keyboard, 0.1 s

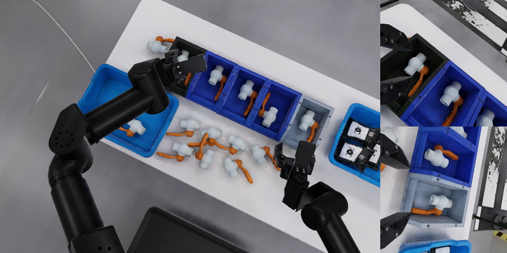R 351 1322 181, 20 77 61, 97 -6 -25, 84. L -31 1286 471, 23 85 48, 28 41 -87, 53. Camera 1410, 0 98 19, 100 0 0

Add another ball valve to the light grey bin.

R> a14 f1 s5 k1 q2 l1 L> d4 f1 s7 k1 q3 l2 x10
